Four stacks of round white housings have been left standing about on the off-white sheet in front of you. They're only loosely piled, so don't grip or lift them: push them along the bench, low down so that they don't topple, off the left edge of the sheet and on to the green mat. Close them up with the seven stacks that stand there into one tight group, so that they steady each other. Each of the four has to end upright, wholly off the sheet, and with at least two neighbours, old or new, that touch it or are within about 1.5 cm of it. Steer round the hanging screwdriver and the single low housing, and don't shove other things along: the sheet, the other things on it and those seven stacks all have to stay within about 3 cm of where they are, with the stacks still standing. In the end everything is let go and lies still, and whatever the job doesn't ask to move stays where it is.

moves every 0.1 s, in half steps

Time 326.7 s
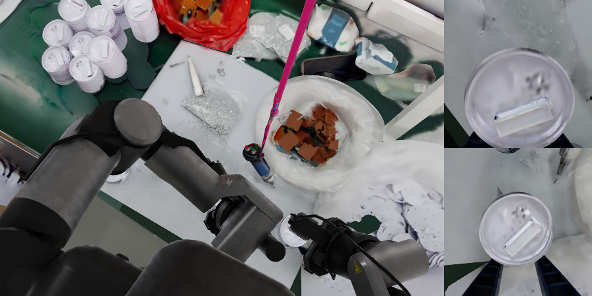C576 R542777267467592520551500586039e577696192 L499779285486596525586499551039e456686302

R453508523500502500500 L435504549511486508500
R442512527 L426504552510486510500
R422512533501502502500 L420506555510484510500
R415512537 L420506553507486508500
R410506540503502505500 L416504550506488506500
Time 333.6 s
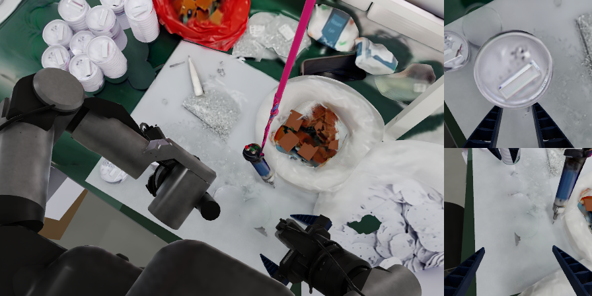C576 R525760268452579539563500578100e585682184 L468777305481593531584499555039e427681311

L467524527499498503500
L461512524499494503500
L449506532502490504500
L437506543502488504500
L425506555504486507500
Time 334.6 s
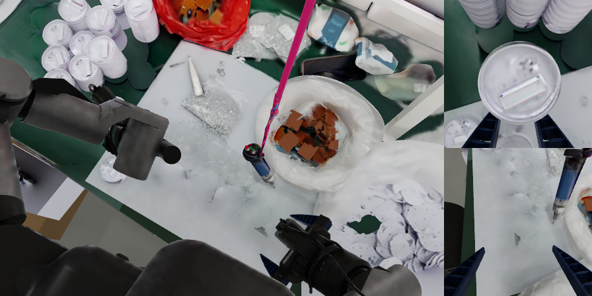C576 R525760268452579539563500578100e585682184 L437778332468587536573499568039e409673311

L417506545508494511500e463502486
L425506538507494510500
L447506524504498507500
L458506516503498505500
L477508504
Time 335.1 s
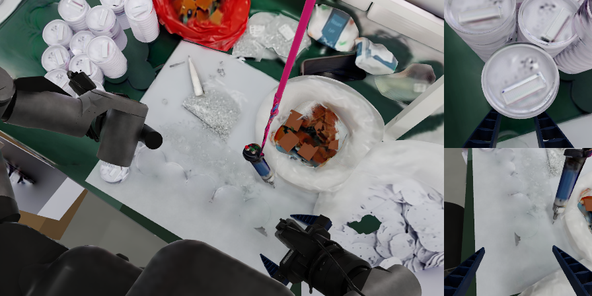C576 R525760268452579539563500578100e585682184 L424778341462583540571499570039e404672309

L486506496
L493506490
L493506490
L492506493
L492506493
L494504494
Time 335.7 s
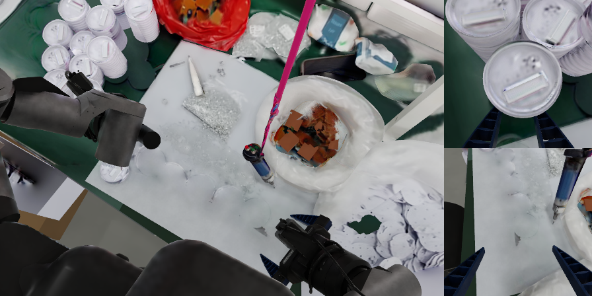C576 R525760268452579539563500578100e585682184 L423779341461583540571499570039e404673309

L496502497
L499502498
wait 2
L515486482501502502500
L530472468
L549438460501514502529
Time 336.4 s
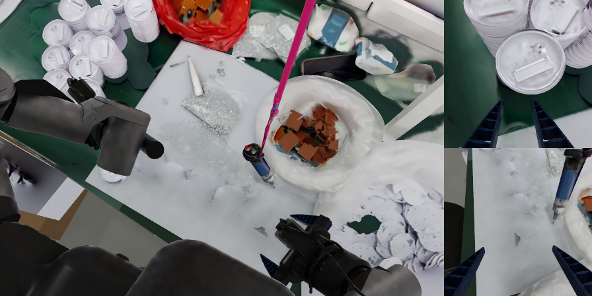C576 R525760268452579539563500578100e585682184 L425775335460582540572502569045e404672309

L556406465505522502529
L557394467507524501540
L553394467504522500535
L544416476504516500524
L534436486506512499508
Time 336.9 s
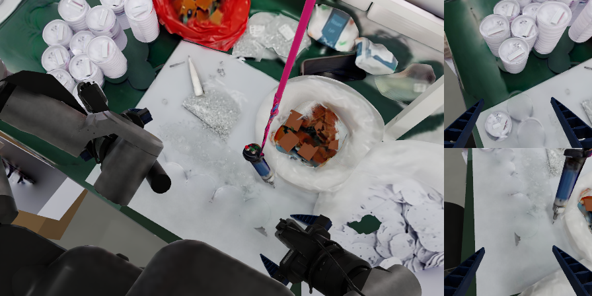C576 R525760268452579539563500578100e585682184 L436753326466580549583501556100e405664312

L520466496504506498500
L513486502
L506494506
L506494506
L506494506
L506494506
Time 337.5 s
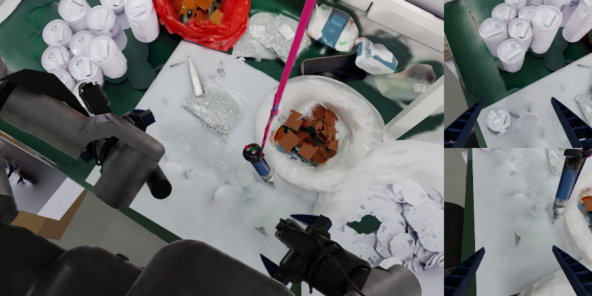C576 R525760268452579539563500578100e585682184 L437750325467580550584501554100e406663312

L505496504
L504498503
hold
hold
hold
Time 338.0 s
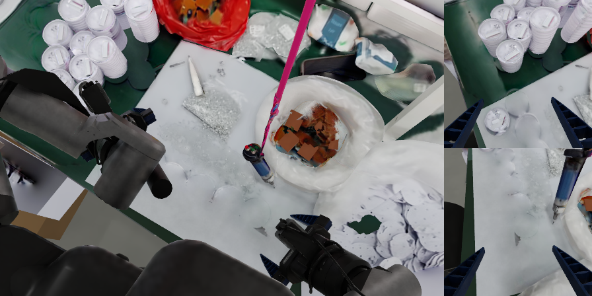C576 R525760268452579539563500578100e585682184 L438750326467580550584500554100e406663312

hold
hold
hold
hold
hold
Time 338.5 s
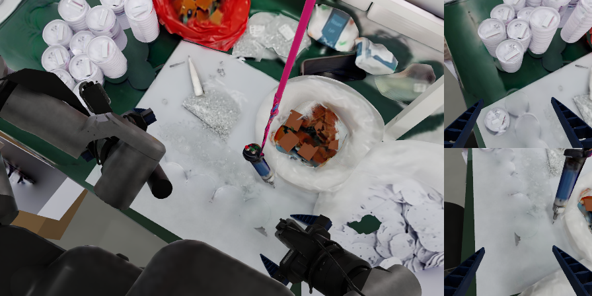C576 R525760268452579539563500578100e585682184 L438750325467580550584500554100e406663312

hold
hold
hold
hold
hold
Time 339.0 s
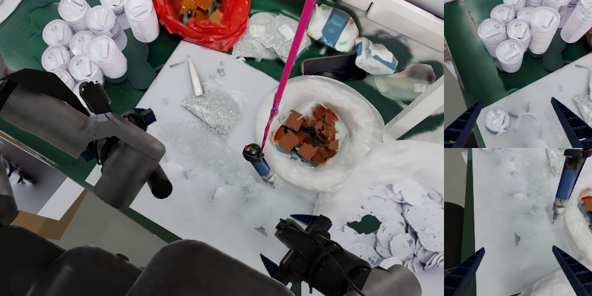C576 R525760268452579539563500578100e585682184 L438750326467580550584500554100e406663312

done
